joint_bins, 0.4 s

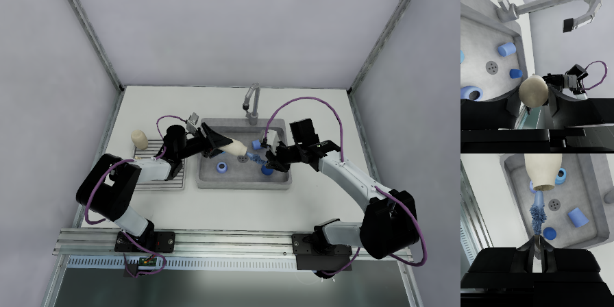R joints 22 74 50 -31 -35 -40, 251 -121 136, 22 70 -68, 95 -30 0, 11. L joints -25 90 34 46 34 -72, 311 29 175, 51 -84 -16, -9 -24 97, 52. Camera -169 15 931, 50 0 -86, 1 -100 1

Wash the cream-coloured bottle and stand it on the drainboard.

128 128 128 128 128 128 0 128 128 128 128 128 128 29
